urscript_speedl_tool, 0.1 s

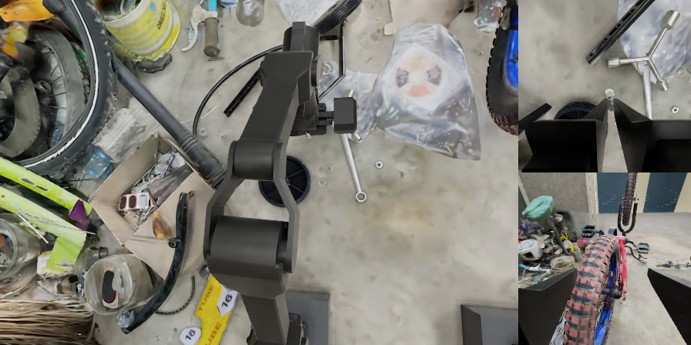R 291 195 167, 3 21 98, 100 2 -3, 86. L -59 661 217, 0 100 -1, 100 0 -3, 5. Camera 743, -23 95 19, 97 23 0

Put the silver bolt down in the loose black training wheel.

speedl(in_tool([0.000, 0.000, 0.000, 0.00, 0.00, 0.00]), a=5) # right
rq_move(1) # right
speedl(in_tool([-0.227, -0.285, 0.036, -0.27, -0.53, -0.04]), a=5) # left
rq_move(255) # left
